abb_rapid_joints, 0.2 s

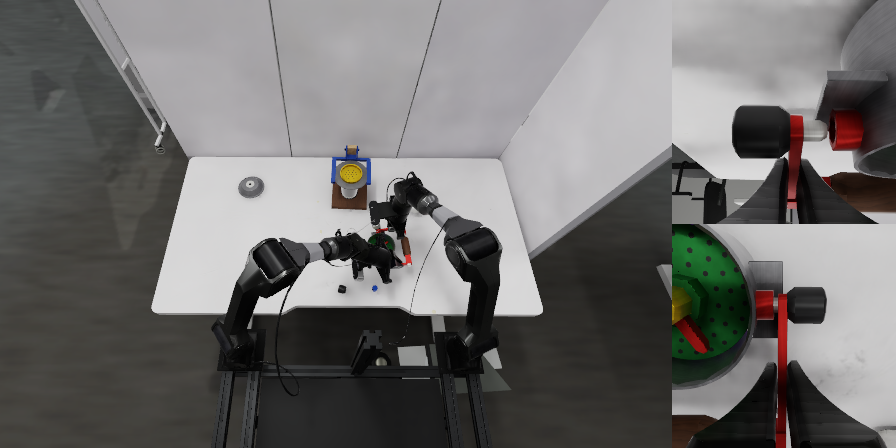R joints 25 119 -86 2 61 -72, 364 -129 69, -1 7 -100, 100 9 -1, 5. L joints -54 118 -70 -77 22 -81, 238 -140 68, 6 -71 -70, 99 10 -1, 5. Camera -151 46 1043, 47 0 -88, 2 -100 1
T_ROB_R: MoveAbsJ [25.1,119.1,-85.6,1.5,61.3,-72.2], vmax, fine, tool0;
T_ROB_R: g_MoveTo 4.7;
T_ROB_L: MoveAbsJ [-53.9,118.3,-70.4,-76.7,22.1,-80.5], vmax, fine, tool0;
T_ROB_L: g_MoveTo 4.7;

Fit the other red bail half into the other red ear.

T_ROB_R: MoveAbsJ [24.9,119.2,-85.9,1.3,61.3,-72.5], vmax, fine, tool0;
T_ROB_R: g_MoveTo 0.0;
T_ROB_L: MoveAbsJ [-52.5,119.3,-72.2,-74.6,23.4,-81.6], vmax, fine, tool0;
T_ROB_L: g_MoveTo 0.0;
